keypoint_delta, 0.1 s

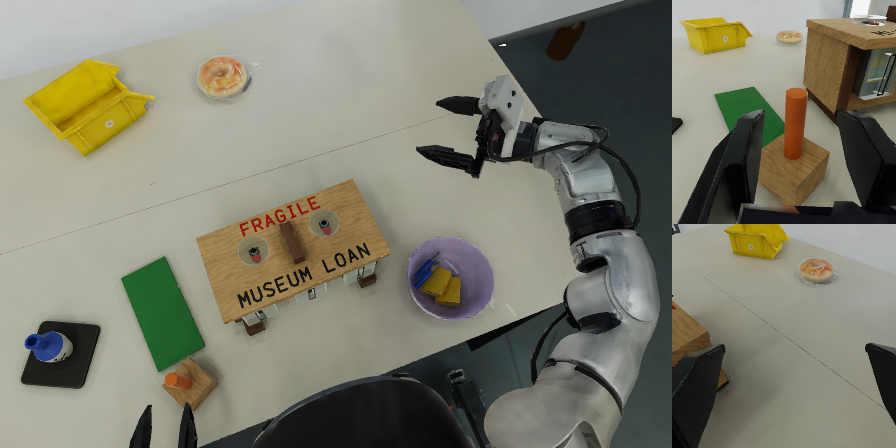R 138 498 380, -88 26 40, 41 0 91, 82. L -206 583 14, -4 4 100, 100 0 4, 41. Camera 688, 0 91 42, 100 0 0

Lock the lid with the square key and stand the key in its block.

R500500500498500496502500504 L500479498504494501495493501
